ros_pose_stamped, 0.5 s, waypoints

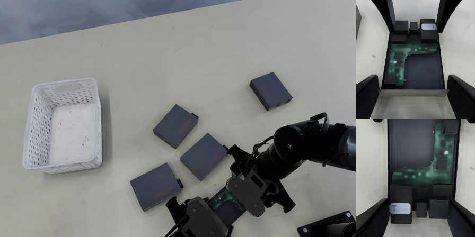R 155 -163 22, -9 18 -98, 91 42 -1, 59. L 117 -75 26, 34 -72 -60, -90 -43 0, 69. Camera 66 21 620, 45 -12 -88, -25 -97 0
right_pose: {position: {x: 0.1552, y: -0.1627, z: 0.0223}, orientation: {x: -0.535, y: -0.839, z: -0.052, w: 0.088}}
right_gripper: {position: 0.0590}
left_pose: {position: {x: 0.1174, y: -0.0752, z: 0.0264}, orientation: {x: 0.755, y: -0.479, z: 0.380, w: 0.238}}
left_gripper: {position: 0.0687}

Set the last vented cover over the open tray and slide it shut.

right_pose: {position: {x: 0.1723, y: -0.1725, z: 0.0539}, orientation: {x: -0.561, y: -0.821, z: -0.067, w: 0.077}}
right_gripper: {position: 0.0928}
left_pose: {position: {x: 0.1161, y: -0.0728, z: 0.0255}, orientation: {x: 0.757, y: -0.476, z: 0.377, w: 0.240}}
left_gripper: {position: 0.0844}
